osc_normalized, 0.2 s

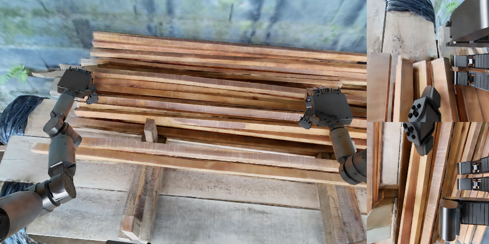R 611 -334 225, 14 3 -99, -90 42 -11, 60, tips -59 -58 142, -75 -126 141, -51 -146 140, -6 -90 63. L 667 527 129, -11 1 -99, 88 47 -9, 36, tips -57 86 125, -61 128 121, -39 153 127, -11 105 33. Camera 48 53 1041, 51 6 -86, 12 -99 0

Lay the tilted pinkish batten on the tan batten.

[0.000, 0.000, 0.000, 0.000, 0.000, 0.000, 0.00, 0.000, 0.000, 0.000, 0.000, 0.000, 0.000, 0.000, 0.000, 0.000, 0.000, 0.000, 0.000, -0.002, -0.003, -0.013, 0.000, 0.000, 0.000, 0.40, 0.000, 0.000, 0.000, 0.000, 0.000, 0.000, 0.000, 0.000, 0.000, 0.000, 0.000, 0.000]
